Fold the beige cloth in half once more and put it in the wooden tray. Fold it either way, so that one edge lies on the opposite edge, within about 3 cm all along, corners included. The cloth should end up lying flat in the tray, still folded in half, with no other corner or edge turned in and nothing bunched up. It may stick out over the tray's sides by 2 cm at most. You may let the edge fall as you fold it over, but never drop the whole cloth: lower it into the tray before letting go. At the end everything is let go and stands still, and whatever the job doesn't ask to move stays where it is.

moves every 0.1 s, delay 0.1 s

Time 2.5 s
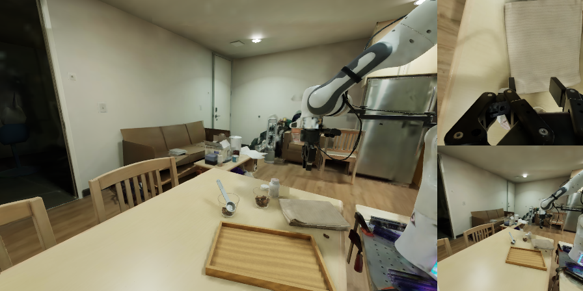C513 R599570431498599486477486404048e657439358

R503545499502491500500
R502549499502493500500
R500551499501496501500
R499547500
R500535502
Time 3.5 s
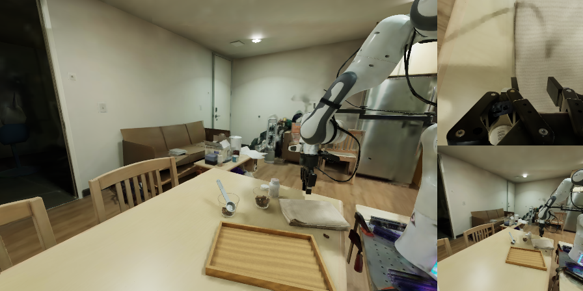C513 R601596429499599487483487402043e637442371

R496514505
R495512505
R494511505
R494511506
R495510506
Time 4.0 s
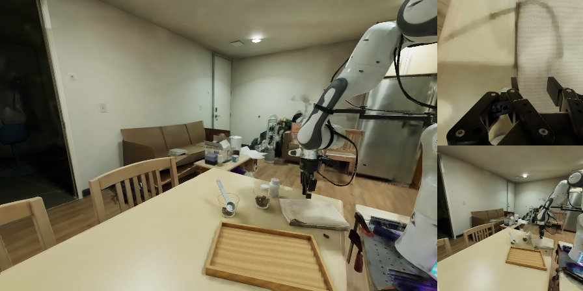C513 R602600428499599487483487402043e633444373

R495507506
R496504506
R496502506
R495500506
R495500506
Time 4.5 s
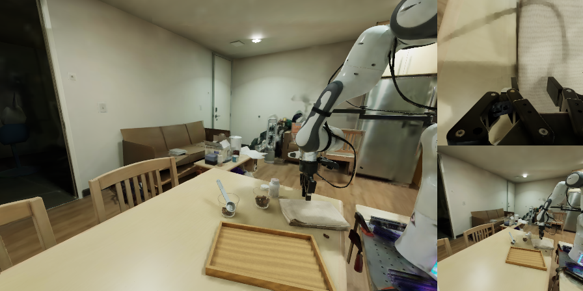C513 R601602429500599487483487402043e630444374

R495500506
R496500506
R496500505
R496500505
R496500505
R496500505
R496500505
R496501505
R498501504
R499501502
hold
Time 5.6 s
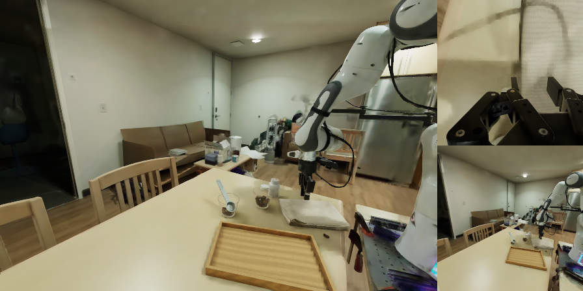C513 R600602430499599488484488402043e630445374

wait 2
R500503500500499500500
R500506499500498500500
R500506499
R501507499
R501506500
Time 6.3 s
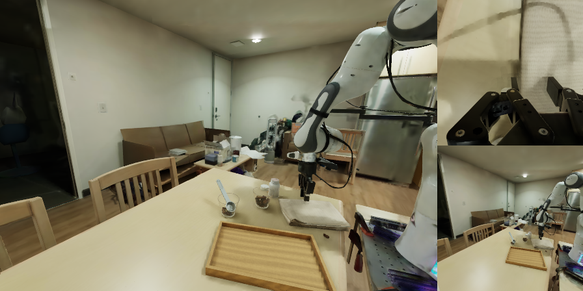C513 R600603429499599488486488402043e628445375

R501506501
R501507502
R500507502
R500507502
R500507502
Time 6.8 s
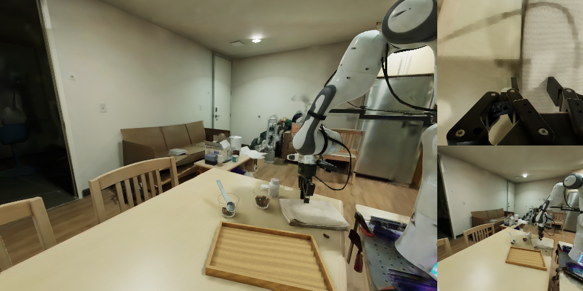C513 R600606429499599488486488402043e627446376

R501507501
R500500500
hold
hold
hold
R500500502500500500489
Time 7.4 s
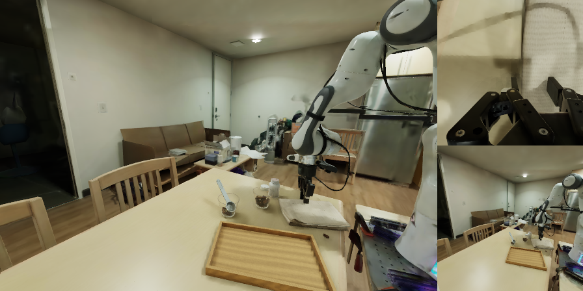C513 R600606429498599488486488402043e626447377

R501501503500500500489
R501501505500500500480
R503503505500500499488
R504503506499500499470
R504505503499500499479
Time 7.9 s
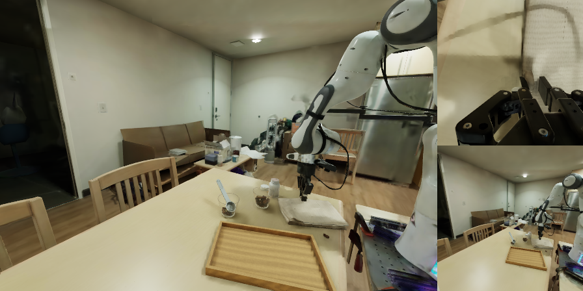C513 R599605431497599489486489402020e626446377

R504505502499500499480
R504505499498500499490
R503505498498500499491
R503504498498500499491
R503500498
R503496498
R503490497
R503484496
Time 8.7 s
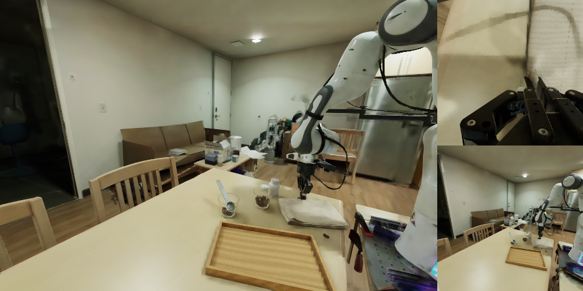C513 R600605432497599489486489402009e627446377

R503477493
R501471490
R500474488
R501480487
R503486486
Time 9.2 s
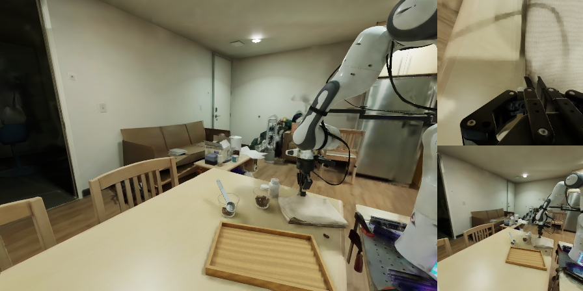C513 R599600433498599490487489401009e630445375

R504491487
R504492487
R504493488
R504493488
R504493488
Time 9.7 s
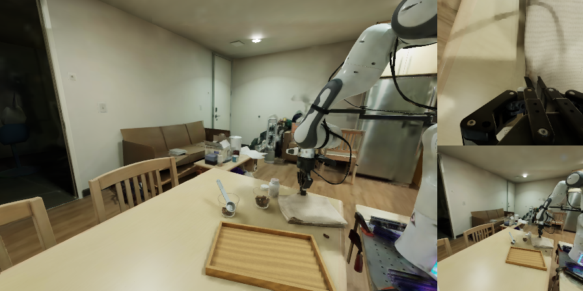C513 R599599433498599489487489401009e632444374

R503493489
R503492489
R503493490
R503493491
R503494492
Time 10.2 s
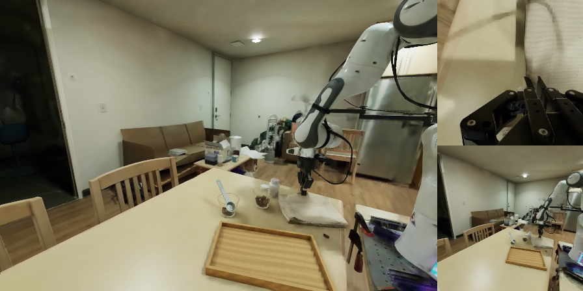C513 R600599432498599489487489402009e632444374

R502495492
R502495493
R502495493
R502495493
R502495493
R502495493
R501495494
R501496495
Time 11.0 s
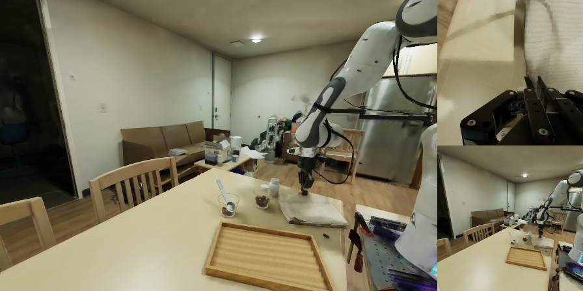C513 R600598431498599488486488402009e633443373

R500498497
hold
hold
hold
hold
R499492492492500500491
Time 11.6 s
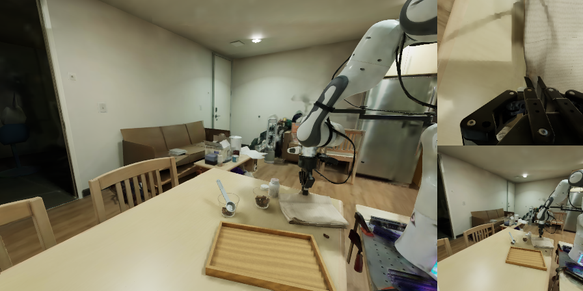C513 R600597430498599487486487402009e635443372

R498484484485499501491
R496476481479499503491
R494471482477499504491
R493470483476499505491
R492472484475500506491
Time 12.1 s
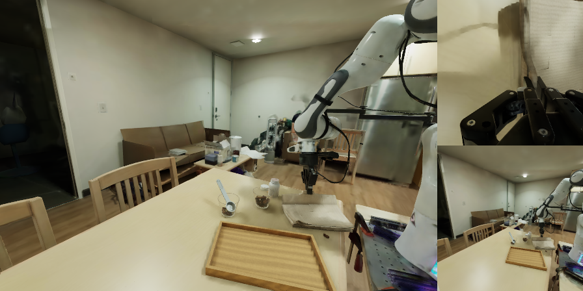C513 R601590420499593463485463408009e637442372

R491473484475500507491
R490476484474500507491
R490479486474499506491
R490483487474499506491
R489485489474499506491
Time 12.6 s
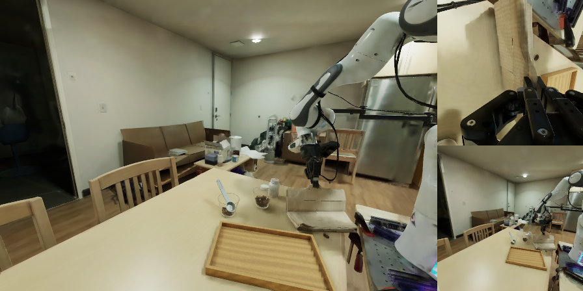C513 R600577409494575434487434426009e636443375

R488487489474500507491
R488486489474500507491
R487486488474500507491
R486481483474501507491
R484477478474501507491
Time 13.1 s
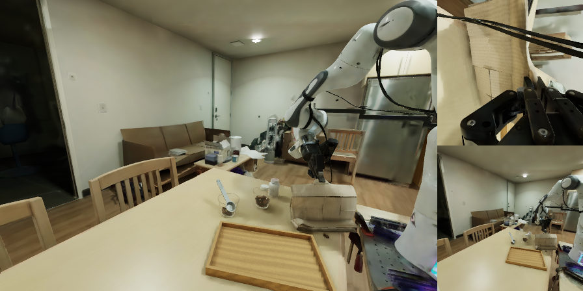C513 R599568400492548413489413452009e630447381

R483472473478501507491
R482469470483501507491
R472470472490502506491
R462470472496503505491
R452479479499504504491
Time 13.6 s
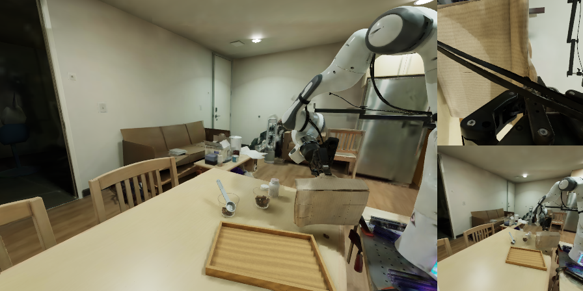C513 R595556389491528404493404472009e628448382

R445486487500504503491
R444494494501504502491
R443502500501505501491
R441507505501505501491
R439510509502505501491
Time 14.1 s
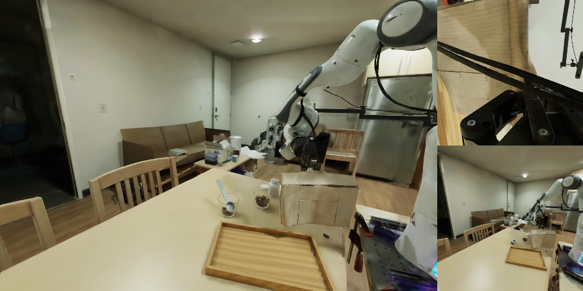C513 R578550383488527404494404473009e627447379

R438513510501505501491
R437515511501504500491
R437517511501504500491
R437519508501504500491
R436520505501504501491
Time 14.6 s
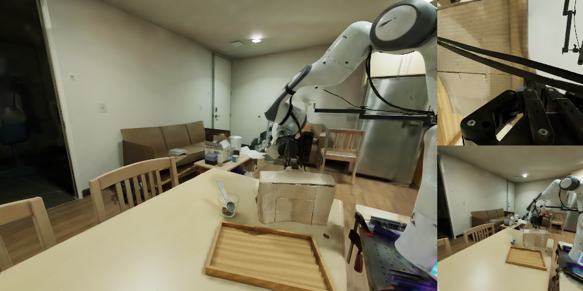C513 R561550384485528405493404473009e621450380

R439520503501504501491
R448525492502504500491
R457530482503504500491
R468527483502503500491
R474529477502503500491
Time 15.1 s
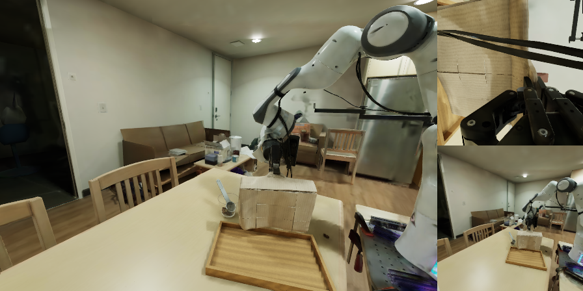C513 R547555378485529406493404471009e615453380

R477530472502504500491
R480527476502505501491
R481528473505505500491
R482528471509504500491
R482528467513504500491
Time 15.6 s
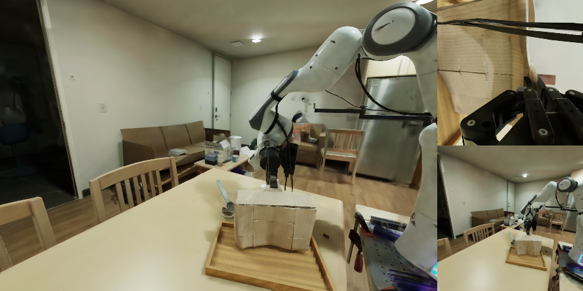C513 R543563368486533407491406468009e613452376

R483526464516504499491
R484521466518504499491
R486517469519505498491
R488513474520505498491
R490511477520505498491
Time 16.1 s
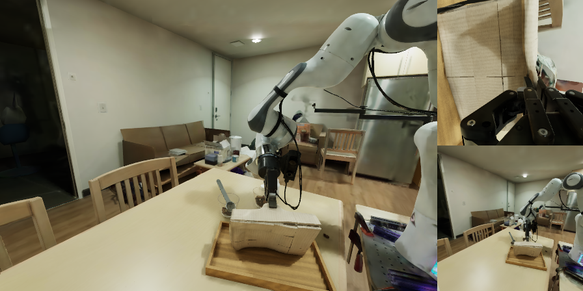C513 R539570356488552415489415449009e616448368

R493509485515505499491
R495509488515504499491
R496511492515504498491
R496512493515503498491
R497510494512502498491
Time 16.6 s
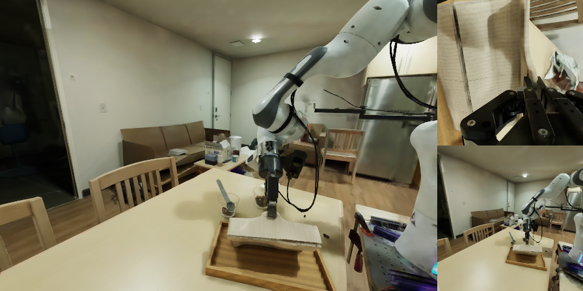C513 R537571350488566426486425435009e623444361

R497509495511502498491
R497510496511502499491
R497511496512502499491
R497511495513502498491
R497509495512502498491
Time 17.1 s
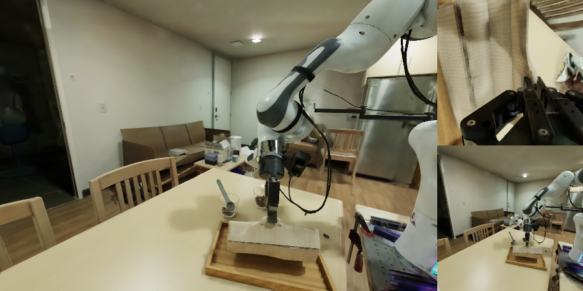C513 R537573347489575434484433427009e625443359

R497507497509502499491
R498506500506502500491
R499506503504502501491
R499507504503502501491
R498507504503501501491
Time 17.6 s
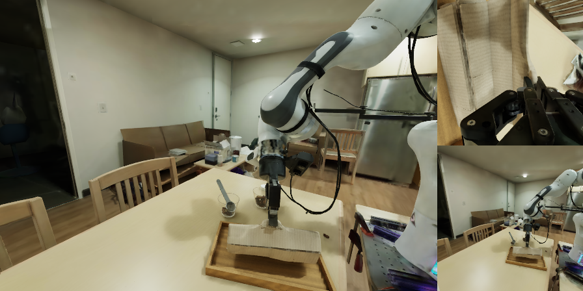C513 R537573345490578438483437424009e627442357

R498506504503501501491
R497506504503501501491
R497506504503501501491
R497506504503501501491
R497506504503501501491
R497506504503501501491
R498505502
R499504501
R499503501
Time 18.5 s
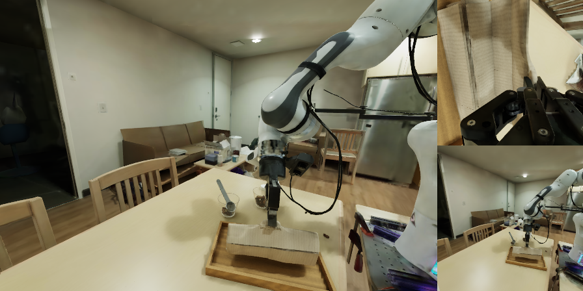C513 R536574346489579440483439422009e627442357

R499502501
R499502501
R499502501
R499502501
R500502501
R500502501
hold
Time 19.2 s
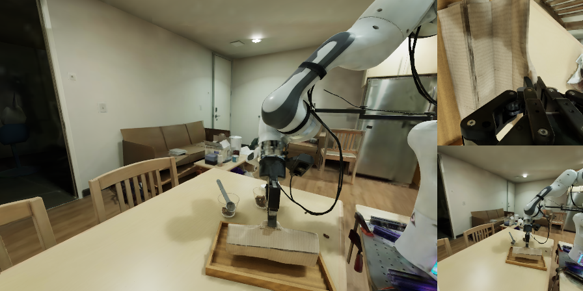C513 R536574346489580440483439422009e627442357

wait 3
R498503496
R497505492
R496507488
R495509486
R495507489
R495507490
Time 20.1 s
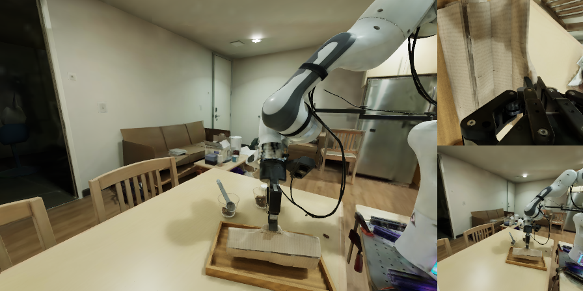C513 R536576343490580441484440422009e626443356

R495507490
R495507490
R495508490500501500491
R495509490
R495509490
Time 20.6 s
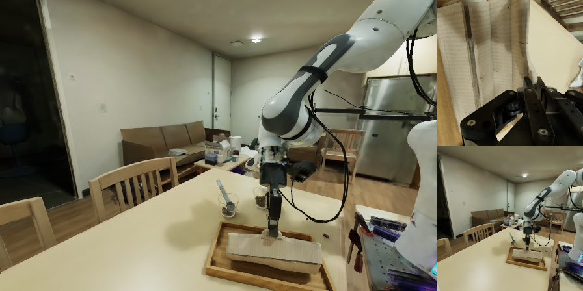C513 R536578341490580441483441421009e624443356

R495507491
R495505493
R495503495
R495502496
R495502496
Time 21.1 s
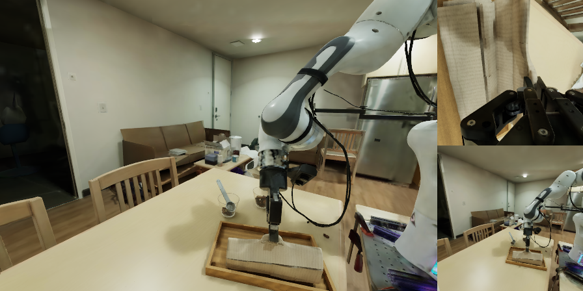C513 R536580340490580441482441421009e623444356

R496502497
R497501499
R497500500
R497500501
R497500501
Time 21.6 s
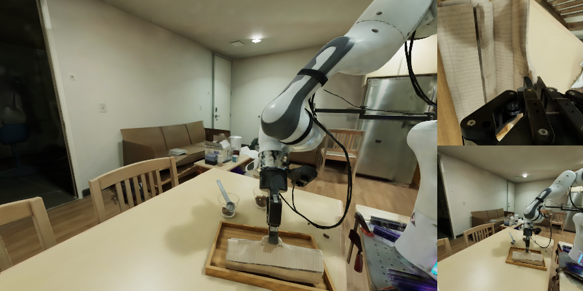C513 R535580339490580441482440422009e623444356

R497500501
R497500501
R497500501
R497500501
R497500501
R497500500
R498500500
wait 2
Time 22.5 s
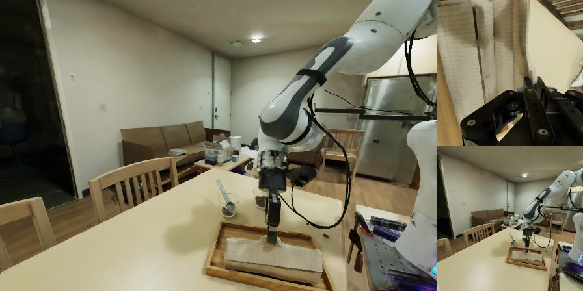C513 R535580339489580441482440422009e622444356

hold
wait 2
R502502506505500499491
R503504512510500498491
R506508521513500497491
R509511527514501495491
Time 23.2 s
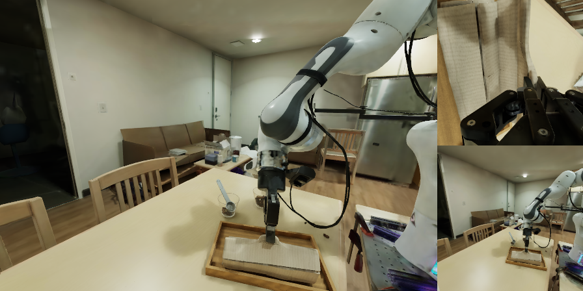C513 R534581342489583446483445418009e622444356

R512514530514501495491
R514516531513501495491
R514520529513501495491
R514523527512501495491
R513525524512501496491
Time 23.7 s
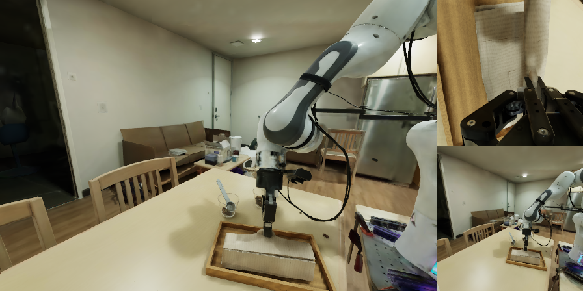C513 R536587353492591459482458411009e620445356

R512525522511501496491
R511524517511501496491
R510522513510502496491
R509520510510502496491
R508519509509501496491
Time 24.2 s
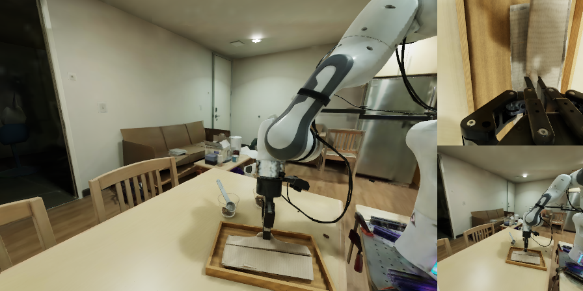C513 R537596359494595469481469407009e616447356

R508513508507501497523
R508508508505501498523
R507502508503501498522
R507498507503501498513
R507487506502501498500
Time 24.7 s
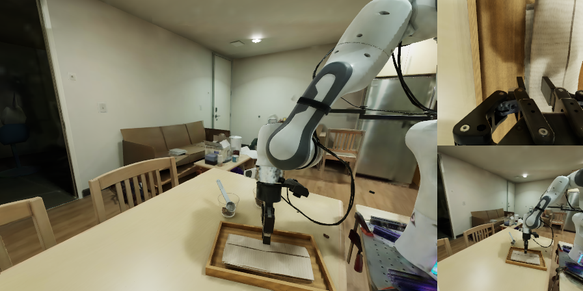C513 R538599361495596474481473406032e614448356

R506476504
R506465501
R507457497
R510448491504502497500
R513442487508502496500
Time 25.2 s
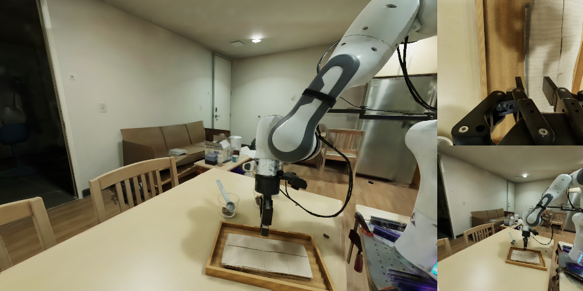C513 R536590363495597476481476405032e620445355

R517437481513502495500
R520435477515502495500
R521452483512502496500
R520470491507502498500
R520487500504502498500
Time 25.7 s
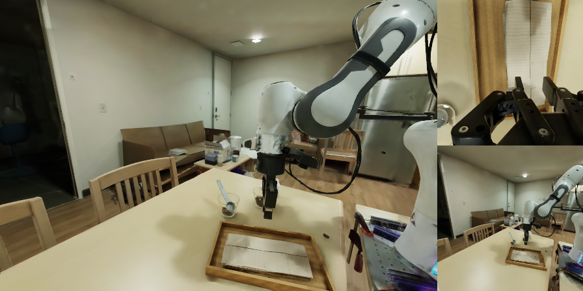C513 R536571356498599490481489402032e634440353

R518496504503502497500
R516499504503502497500
R514498504502502497500
R514497504502502497500
R513497504502502498500
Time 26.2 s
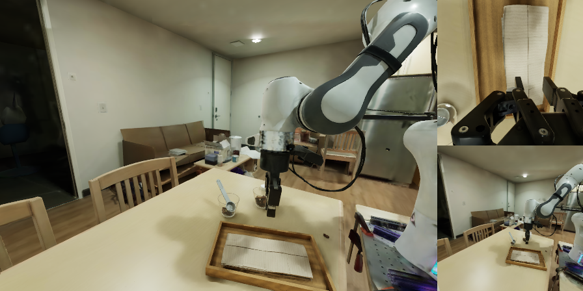C513 R538571356498599490481490402032e637440353

R513497504502502498500
R513497504502502498500
R513497504502502498500
R513496504502502498500
R512496504502501498500
R509496502
R506496501
R505497501
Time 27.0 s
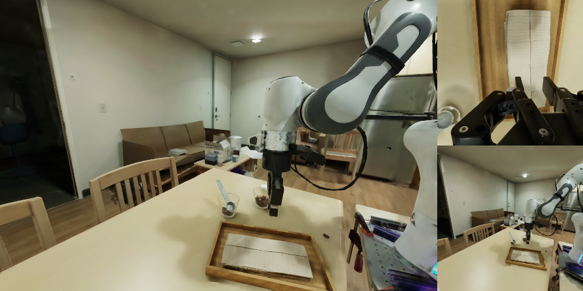C513 R540571357499600491479491403032e638439353

R505497501
R505498501
R505498501
R505498501
R505497501
R505497501
R504497500
R504498500
R503498500
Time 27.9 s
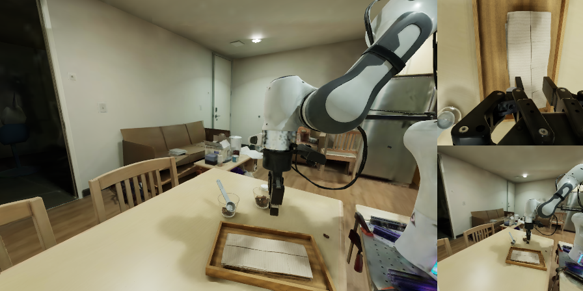C513 R540571357499600492479492403032e639439353

R503499500
R502499500
R502499500
hold
hold
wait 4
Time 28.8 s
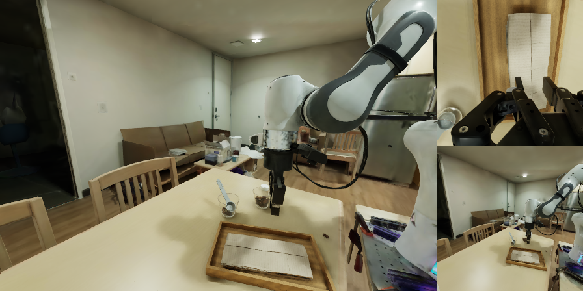C513 R541570357500600492479492403032e639439353

hold
hold
hold
hold
hold
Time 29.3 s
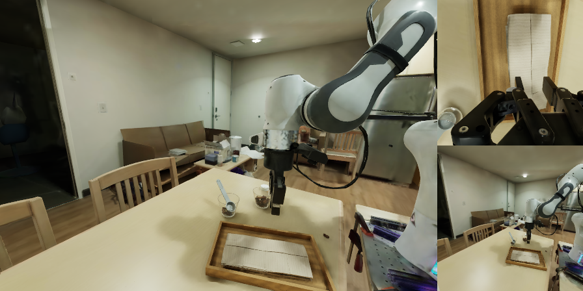C513 R541570357500600492479492403032e640439353

done
